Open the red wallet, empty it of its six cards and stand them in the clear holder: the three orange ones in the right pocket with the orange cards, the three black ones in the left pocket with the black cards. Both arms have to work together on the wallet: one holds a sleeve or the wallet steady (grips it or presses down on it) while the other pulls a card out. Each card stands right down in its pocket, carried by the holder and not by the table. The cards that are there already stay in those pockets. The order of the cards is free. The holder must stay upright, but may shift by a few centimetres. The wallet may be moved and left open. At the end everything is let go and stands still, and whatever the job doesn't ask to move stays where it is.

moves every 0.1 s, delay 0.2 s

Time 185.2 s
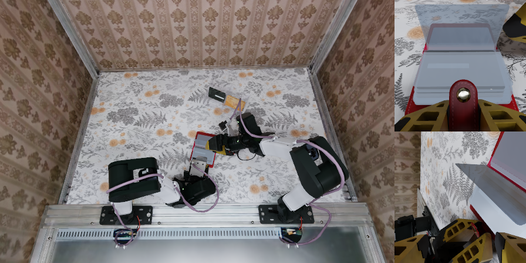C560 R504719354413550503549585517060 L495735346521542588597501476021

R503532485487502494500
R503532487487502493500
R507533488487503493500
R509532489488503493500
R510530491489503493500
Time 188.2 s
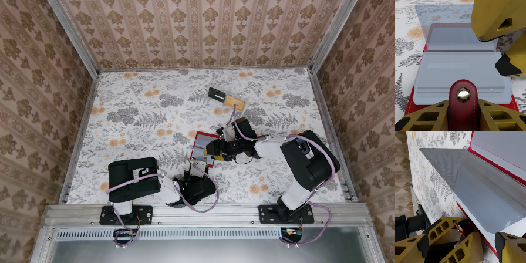C560 R503727351415553498553584509060 L495735346521542588597501476021

R502503498
R502503499
R502503499
R502503499
R502502499
R502502498
R502502498
R501502499
R501502499
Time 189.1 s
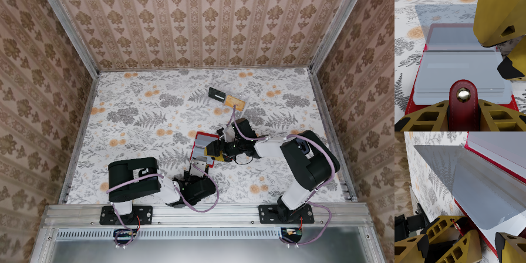C560 R503727351416554497554584508060 L495735346521542588597501476021

R501502499
R501501499
R501501499
R507500499
R511498500
R514497499
R511497498
R507497498
R504496500502498502500
R503497503502498503500
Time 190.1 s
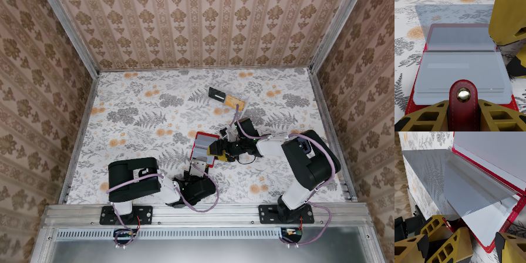C560 R506729352417556498556583505060 L495735346521542588597501476021

R501499503502498503500
R498501502502497503500
R496500500502497503500
R496497501503497503500
R497497501502498503500
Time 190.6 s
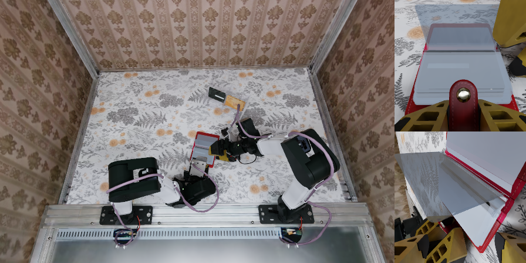C560 R508730352417556498556583504060 L495735346521542588597501476021

R498497502502498502500
R497497501502498502500
R497497501502498502500
R497497501502498502500
R498497502502498502500
R498497502502498502500
R498497502502498502500
R497497501502498502500
R497497501502498502500
R498497501502498502500
R498497502502498502500
R495497502502498502500
R493497502502498502500
R491497504502499502500
R490497505
R489495505
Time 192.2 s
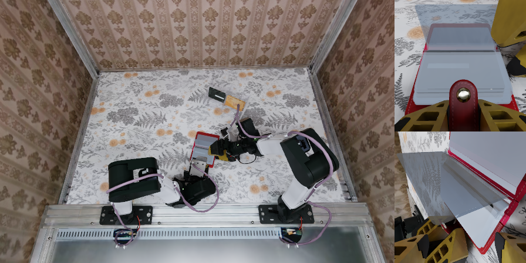C560 R507730353417555498555583505060 L495735346521542588597501476021

R490493505
R489489507
R488484509
R490486508
R491488507
